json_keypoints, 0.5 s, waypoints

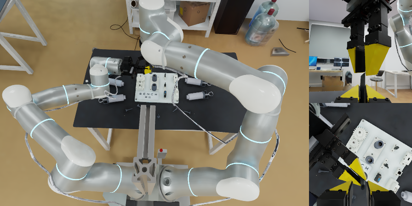R 565 49 287, 0 1 -100, 50 -86 -1, 19. L 570 55 246, -17 -97 15, -99 17 0, 6. Camera -95 20 1034, 49 0 -87, 4 -100 3
{"right": {"points": [564.6, 48.0, 407.0, 555.0, 65.9, 287.2, 574.5, 32.5, 286.9]}, "left": {"points": [590.6, 172.3, 227.4, 557.2, 57.7, 245.7, 583.2, 53.2, 245.7]}}

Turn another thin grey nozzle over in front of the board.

{"right": {"points": [566.8, 46.7, 394.1, 557.2, 63.8, 274.1, 576.5, 30.7, 274.0]}, "left": {"points": [590.7, 172.2, 227.2, 560.4, 57.1, 245.7, 580.1, 53.7, 245.7]}}
